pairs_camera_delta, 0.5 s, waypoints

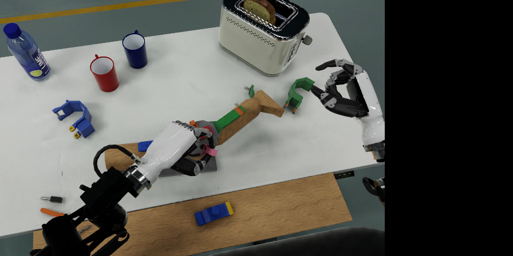R 231 -92 606, -88 -35 -33, 33 -94 12, 32, tips -59 124 176, -65 178 194, -64 126 142, -82 132 131, -102 138 120. L 41 51 708, 89 22 40, 26 -96 -7, 13, tips 20 129 183, 22 179 192, 28 136 142, 50 141 136, 71 145 129. Camera 867, 0 -46 -89

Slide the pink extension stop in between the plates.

R: position x=+26 y=-8 z=-3 rotation rx=-1.0 ry=+2.5 rz=+3.3 grip=+5 thumb thumb_x=+0 thumb_y=+0 thumb_z=+0 index index_x=+0 index_y=-1 index_z=+0 | L: position x=+3 y=+16 z=+18 rotation rx=+5.3 ry=-10.3 rz=+14.0 grip=-13 thumb thumb_x=+0 thumb_y=+0 thumb_z=+0 middle middle_x=+0 middle_y=+0 middle_z=+0 ring ring_x=+0 ring_y=+0 ring_z=+0
